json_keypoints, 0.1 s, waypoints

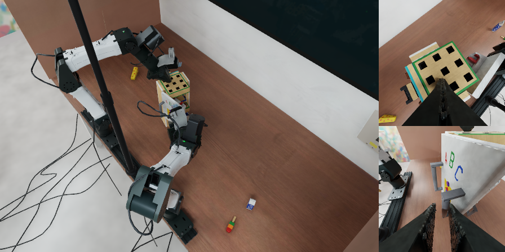R 213 -8 188, 21 90 -39, 97 -22 0, 22. L 294 116 286, 41 -40 -82, -70 -71 0, 0. Camera -168 -549 1070, 38 44 -81, 76 -65 0
{"right": {"points": [188.1, -115.8, 234.5, 192.5, -3.5, 187.6, 232.9, -12.8, 187.5]}, "left": {"points": [245.0, 163.8, 384.9, 287.3, 109.0, 286.3, 301.3, 123.2, 286.4]}}

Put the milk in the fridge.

{"right": {"points": [185.3, -132.4, 241.8, 190.0, -20.1, 194.9, 230.2, -29.4, 194.8]}, "left": {"points": [247.3, 165.2, 362.2, 282.5, 116.1, 258.1, 296.3, 130.6, 257.8]}}
